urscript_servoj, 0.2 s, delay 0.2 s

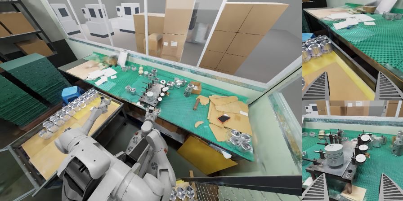R joints -74 -21 -35 -141 62 -58 -63, 547 28 415, 87 27 -41, 30 -96 0, 113. L joints 105 29 -27 -111 -59 34 51, 456 689 256, 52 68 -52, 79 -61 0, 104. Camera 65 -213 1157, 56 32 -76, 49 -87 0
servoj([-1.2859, -0.3744, -0.6095, -2.4610, 1.0901, -1.0148, -1.0976]) # right
rq_move(15) # right
servoj([1.8274, 0.4990, -0.4780, -1.9432, -1.0281, 0.5928, 0.8860]) # left
rq_move(33) # left

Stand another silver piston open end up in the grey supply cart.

rq_move(13) # right
servoj([1.6553, 0.4697, -0.2927, -1.9548, -0.9620, 0.6464, 0.9322]) # left
rq_move(20) # left
